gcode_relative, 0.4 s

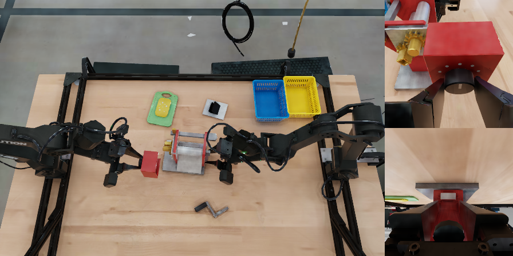R 39 -42 42, 9 81 -58, -99 11 0, 32. L -10 168 134, -9 -82 -57, -99 11 0, 28. Camera -297 2 1028, 41 1 -91, 1 -100 -1

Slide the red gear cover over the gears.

T1 G91 G1 X0.0 Y0.0 Z0.0 A0.0 B0.0 C0.0 S31.8
T2 G91 G1 X-1.6 Y-21.5 Z-11.9 A0.0 B0.1 C-0.1 S0.0
